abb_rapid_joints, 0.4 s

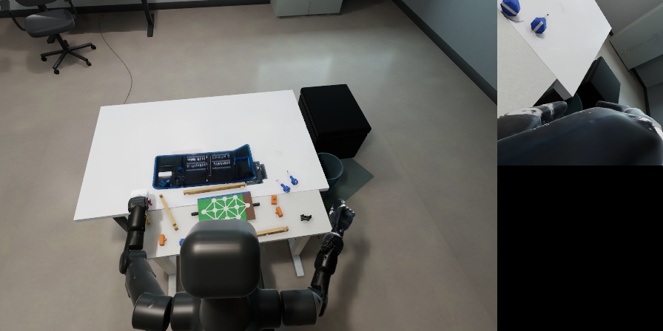R joints -8 -21 -27 2 -47 8 -1, 454 -494 135, 92 14 -37, 38 -55 74, 29, tips -33 86 168, -36 139 179, -33 94 115, -52 94 112, -70 99 108. L joints -37 35 -5 27 70 8 -51, 525 429 28, -2 -1 -100, 96 29 -2, 14, tips 4 93 163, 5 134 174, 14 99 111, 32 102 111, 50 107 111. Camera -87 -48 1237, 57 -3 -82, -3 -100 2
T_ROB_R: MoveAbsJ [-8.4,-20.5,-27.0,2.4,-46.8,8.2,-1.2], vmax, fine, tool0;
T_ROB_R: g_MoveTo 29.2;
T_ROB_R: Set_thumb [-33.2,86.4,167.7];
T_ROB_R: Set_index [-36.1,138.6,178.7];
T_ROB_R: Set_middle [-33.2,93.8,115.3];
T_ROB_R: Set_ring [-51.8,94.4,112.5];
T_ROB_R: Set_little [-70.1,98.6,108.5];
T_ROB_L: MoveAbsJ [-37.4,35.0,-4.5,27.0,70.2,7.8,-50.8], vmax, fine, tool0;
T_ROB_L: g_MoveTo 13.8;
T_ROB_L: Set_thumb [3.6,93.3,162.9];
T_ROB_L: Set_index [5.4,133.7,174.3];
T_ROB_L: Set_middle [13.5,99.0,111.3];
T_ROB_L: Set_ring [32.1,102.4,110.9];
T_ROB_L: Set_little [49.6,107.0,110.5];

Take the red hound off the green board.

T_ROB_R: g_MoveTo 33.4;
T_ROB_R: Set_index [-36.1,138.2,178.6];
T_ROB_L: MoveAbsJ [-37.2,34.4,-4.7,28.5,70.3,7.5,-48.5], vmax, fine, tool0;
T_ROB_L: g_MoveTo 4.7;
T_ROB_L: Set_thumb [3.6,93.2,162.9];
